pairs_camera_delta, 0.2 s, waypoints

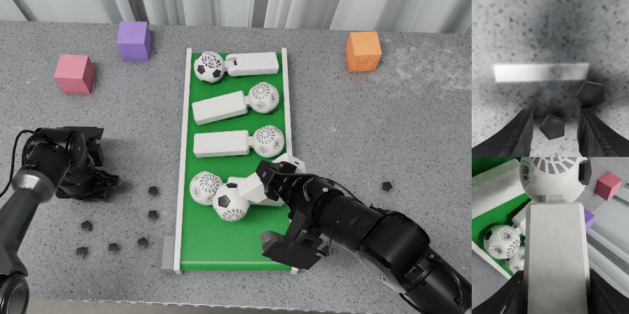R 60 28 686, -47 -33 82, -75 -35 -57, 44. L -282 71 888, 1 39 92, 100 2 -2, 37. Camera 850, -1 -42 -91

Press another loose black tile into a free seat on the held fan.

R: rotation rx=+0.0 ry=+0.0 rz=+0.0 grip=-44 | L: position x=-3 y=+6 z=-4 rotation rx=-1.7 ry=-0.4 rz=-0.9 grip=+1
